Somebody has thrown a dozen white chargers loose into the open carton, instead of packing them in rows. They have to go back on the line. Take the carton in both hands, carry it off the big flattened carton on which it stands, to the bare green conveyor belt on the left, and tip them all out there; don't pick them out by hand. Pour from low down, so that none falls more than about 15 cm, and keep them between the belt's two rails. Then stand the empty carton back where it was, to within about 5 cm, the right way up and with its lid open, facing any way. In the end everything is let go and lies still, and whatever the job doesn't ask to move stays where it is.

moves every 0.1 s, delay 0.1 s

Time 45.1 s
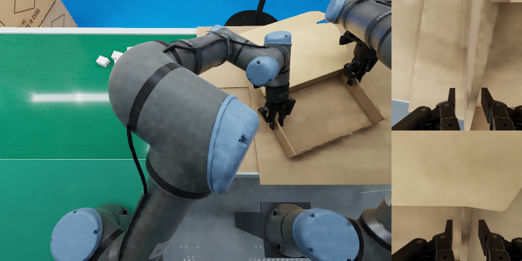C570 R655696367515589456594501534034 L571696321519582445594502534034

R492453482500500500518 L493453483501500500518
R488445477500500500540 L489445477501500500540
R486448475500500500534 L487447476500500500534
R486460479500500500534 L488459479500500500534
R489472484500500500524 L491471484500500500522
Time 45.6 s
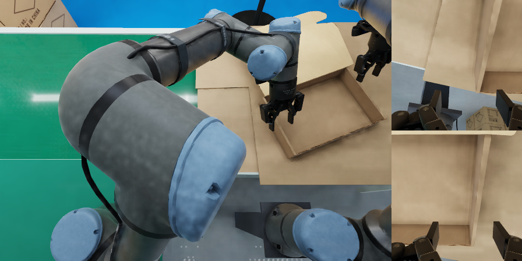C570 R651675358515589456594501534070 L566675312518582446594502534072

R494487492500500500512 L496487492500500500510
R497494496 L498494496
hold
hold
hold
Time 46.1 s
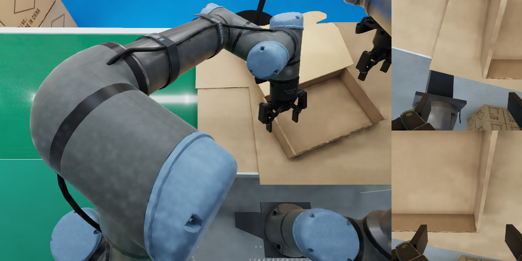C570 R649670355515589456594501534088 L565670309518582445594502534088

hold
hold
hold
hold
hold
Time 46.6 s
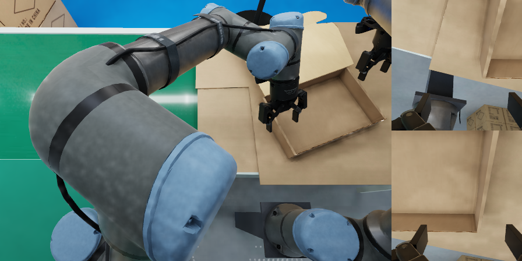C570 R648670355515589456594501534088 L565670309518582446594502534088

hold
hold
hold
hold
hold
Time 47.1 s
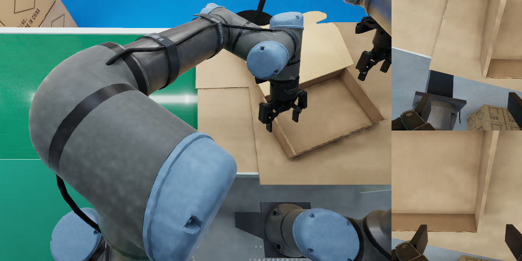C570 R648670355515589456594501534088 L565670309518582446594502534088

done
